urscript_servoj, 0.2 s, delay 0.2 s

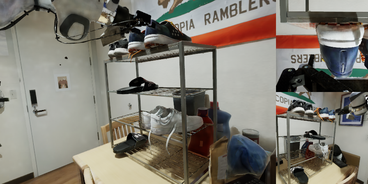R joints -9 -25 -6 -120 52 169 -58, 581 -201 701, 97 -10 -21, 10 100 -1, 88. Camera 84 -655 524, 68 73 -12, 73 -68 -7
servoj([-0.1573, -0.4330, -0.1113, -2.1000, 0.9020, 2.9497, -1.0152])
rq_move(1)

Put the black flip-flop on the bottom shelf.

servoj([-0.3373, -0.6395, 0.0252, -2.2939, 0.7208, 2.7462, -0.8152])
rq_move(0)
